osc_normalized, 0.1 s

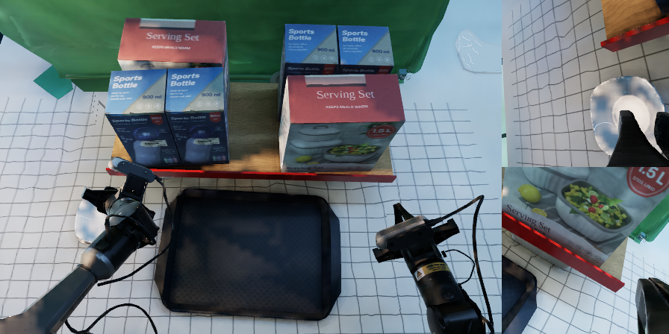R 252 -269 260, 92 9 -38, 27 -86 44, 0. L 309 304 169, 50 47 -73, -11 -80 -59, 19. Camera -2 6 964, 44 1 -90, 1 -100 0

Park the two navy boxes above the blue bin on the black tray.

[0.044, 0.075, 0.026, -0.030, 0.011, 0.073, 1.00, 0.001, 0.011, 0.049, -0.021, -0.019, -0.066, 0.61]
